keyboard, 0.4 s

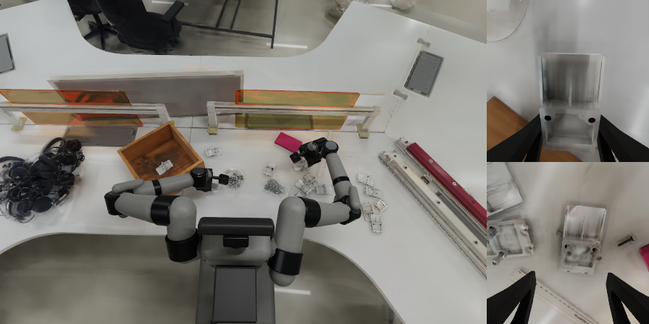R 343 1155 644, -1 100 -1, -41 0 91, 61. L -155 1158 501, -2 100 1, -5 1 -100, 45. Camera 1229, 2 88 48, 100 -2 0

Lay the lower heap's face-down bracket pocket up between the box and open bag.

R> d2 L> a3 f42 s2 x45
